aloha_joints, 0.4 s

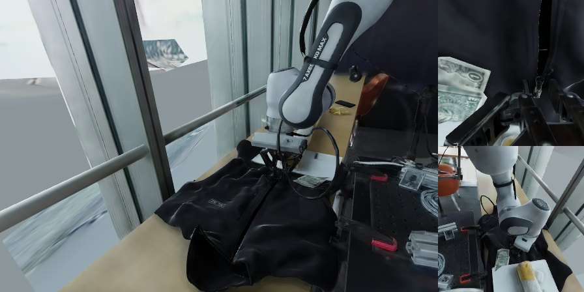R joints -2 37 -2 -122 2 159 81, 551 -40 -10, 0 -1 -100, 100 7 0, 26. Camera 345 571 404, 54 -73 -42, -82 -56 -8
[-0.032, 0.643, -0.031, -2.133, 0.035, 2.779, 1.411, 0.30]

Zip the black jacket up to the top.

[-0.036, 0.668, -0.025, -2.120, 0.041, 2.792, 1.411, 0.30]
